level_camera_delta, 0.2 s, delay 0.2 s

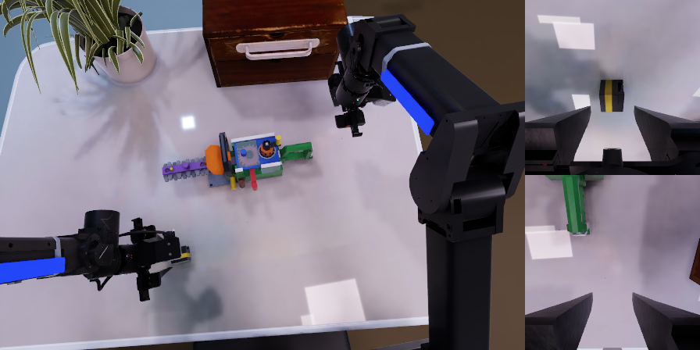R 168 604 346, 0 99 10, -13 -10 99, 44. L -244 694 22, 38 92 9, -21 0 98, 56. Camera 759, -2 95 30, 100 2 0

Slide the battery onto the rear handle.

R500500500500500500499 L508521503500500500501
